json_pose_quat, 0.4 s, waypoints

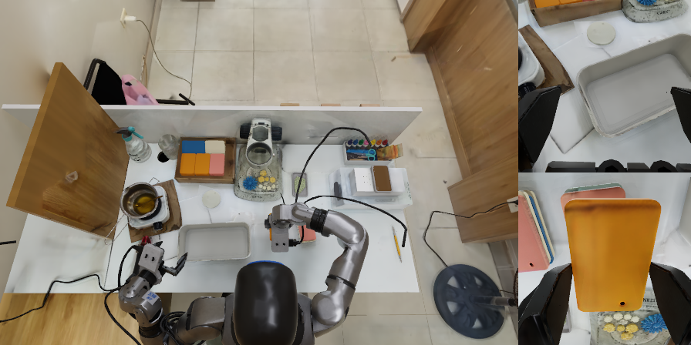R 245 -43 110, 0 -1 -100, -2 100 -1, 55. L 158 272 185, 72 -34 -60, -37 -92 8, 82. Camera 67 27 1037, 37 -1 -93, 1 -100 1
{"right": {"position": [0.245, -0.043, 0.110], "rotation": [0.001, 0.010, -1.000, 0.005], "gripper": 0.055}, "left": {"position": [0.158, 0.272, 0.185], "rotation": [0.120, 0.881, -0.153, 0.431], "gripper": 0.082}}

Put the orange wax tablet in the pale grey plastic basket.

{"right": {"position": [0.232, 0.007, 0.133], "rotation": [0.005, -0.226, -0.974, -0.001], "gripper": 0.044}}
